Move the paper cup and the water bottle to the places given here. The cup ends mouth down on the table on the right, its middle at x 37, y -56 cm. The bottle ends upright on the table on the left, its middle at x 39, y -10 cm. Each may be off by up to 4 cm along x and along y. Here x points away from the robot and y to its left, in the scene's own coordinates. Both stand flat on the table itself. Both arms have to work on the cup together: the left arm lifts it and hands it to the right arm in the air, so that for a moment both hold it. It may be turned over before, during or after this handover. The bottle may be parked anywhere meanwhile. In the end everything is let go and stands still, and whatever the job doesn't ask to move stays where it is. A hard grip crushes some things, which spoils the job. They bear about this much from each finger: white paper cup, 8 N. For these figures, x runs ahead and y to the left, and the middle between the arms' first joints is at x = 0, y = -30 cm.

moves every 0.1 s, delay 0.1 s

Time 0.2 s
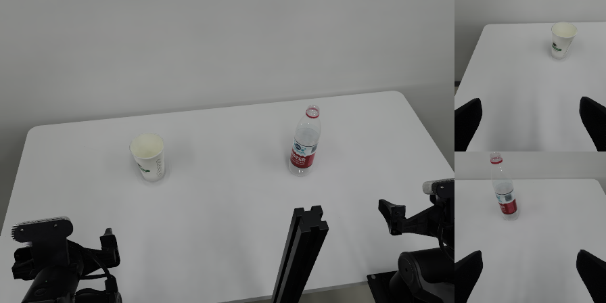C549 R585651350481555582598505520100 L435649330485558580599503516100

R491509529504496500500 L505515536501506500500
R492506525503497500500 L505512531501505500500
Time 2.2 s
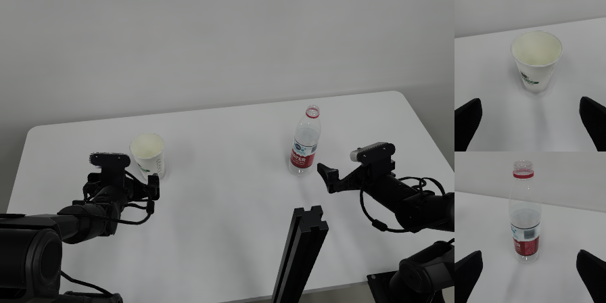C549 R563666387462539584591501541100 L446675382505557582600501493100

R491500509502498501500 L505501514502501499500
R491499508503498501500 L504501512
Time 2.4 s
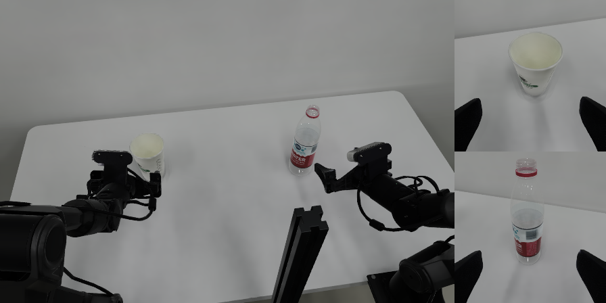C549 R562667388461539583591500542100 L447676384505557582600501493100

R491498507503498501500 L504502512
R491498507503498501500 L504501512
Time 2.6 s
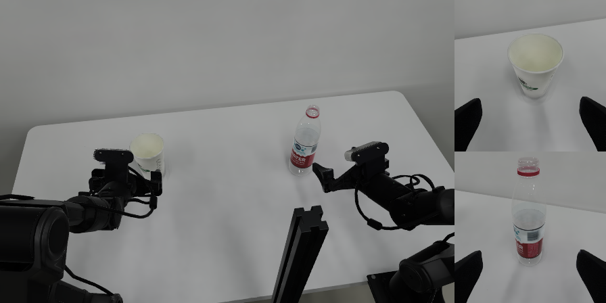C549 R561668389460539583590500543100 L447676386505557582600501493100

R492499508 L505501512
R493498507 L504500509
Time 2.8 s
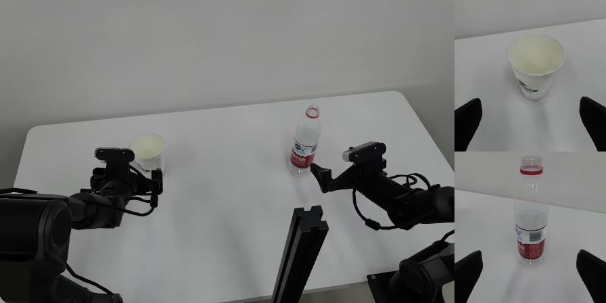C549 R560668390459538583590500544100 L447677387506557582600501493100

R495497505 L504499506
R497497504 L502498504
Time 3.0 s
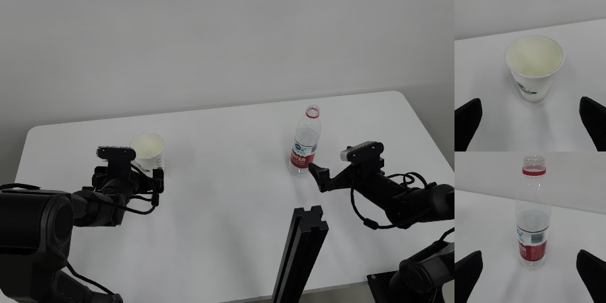C549 R559669390459538583589500545100 L447678388506557582600501492100

R498498504 L502498504
R499497504 L502498504
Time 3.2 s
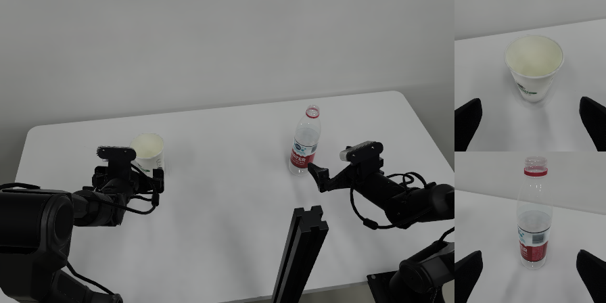C549 R559668390458538583589500545100 L447678388506557582600501492100

R499497504 L502498504
R499498503 L502498503
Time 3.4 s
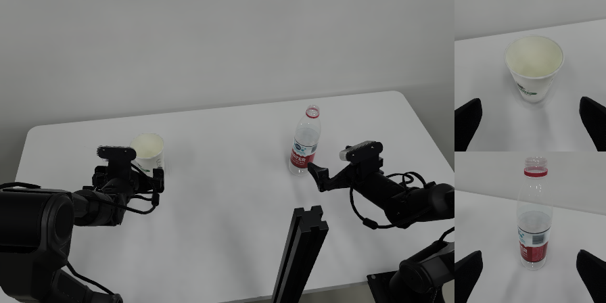C549 R558668390458537583589500545100 L448677389506556582600501492100

R500499502 L502499502
hold
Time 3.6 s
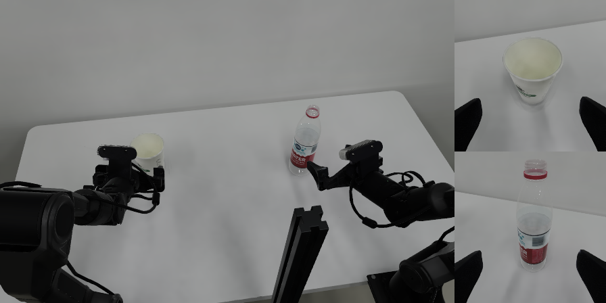C549 R558668391458537583589500545100 L448677389506556583600501492100

hold
hold
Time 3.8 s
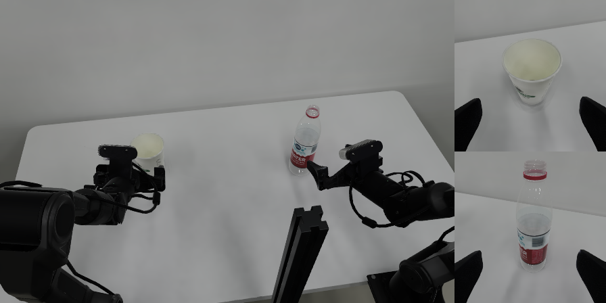C549 R558668391458537583589501545100 L448677389507556583600500492100

hold
R497503508 L500504506
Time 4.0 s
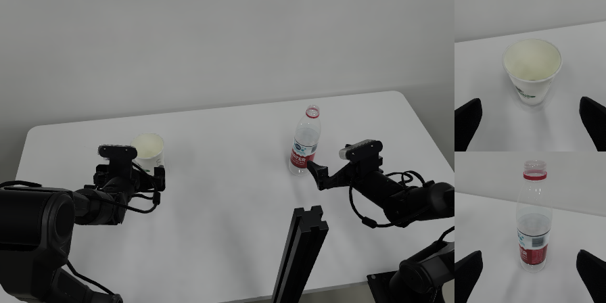C549 R558668391458537583589501545100 L448677389506556583600500492100

R495506515 L501507513
R491510526 L503512523500501500500
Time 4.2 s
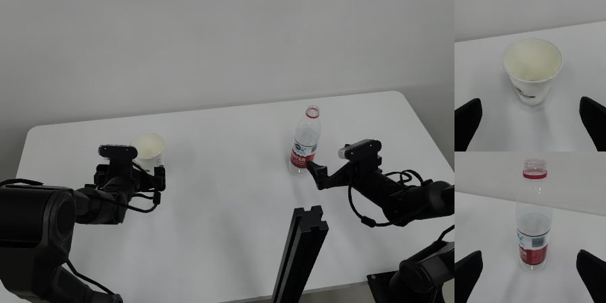C549 R558669392459537583590500544100 L448678390506556583600500492100

R488511532501501500500 L503515529
R489509528 L503513525
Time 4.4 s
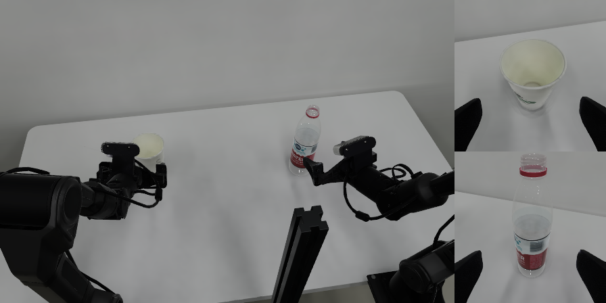C549 R556671397459538583590500544100 L448680394506556583600500492100

R491508525 L503512522
R492508522 L502511519
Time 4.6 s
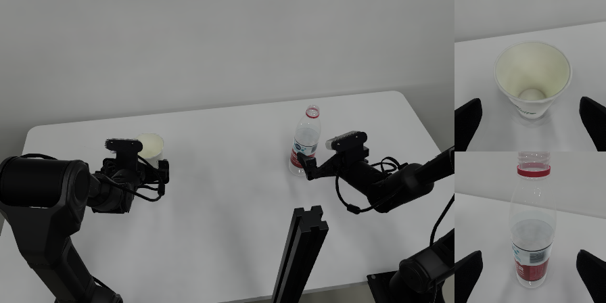C549 R554672402459537583590500544100 L449683399506556583600500492100

R493508520 L502511518
R494506517 L502509515
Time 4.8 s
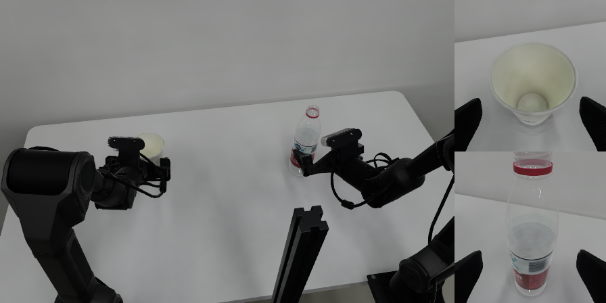C549 R553674405459537583590500544100 L449685402506556583600500492100

R496505513 L502507512
R497504511 L501505510
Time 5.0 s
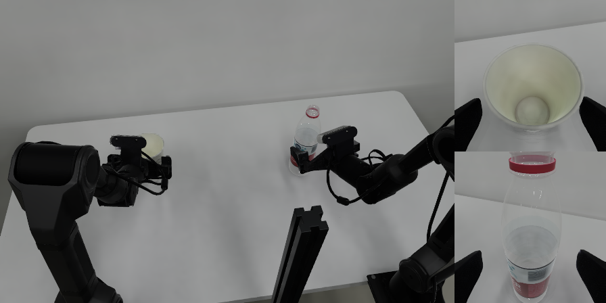C549 R551675408460537584590500544100 L449686404506556583600500492100

R497503509 L501504508
R497502508 L501504507
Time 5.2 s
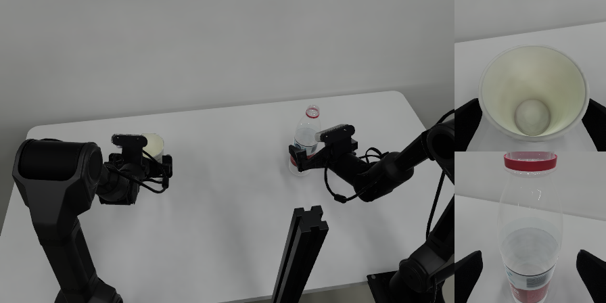C549 R551676410460537584590500543100 L449687406506556583600500492100

R497502507 L501504507
R497503507 L501504507
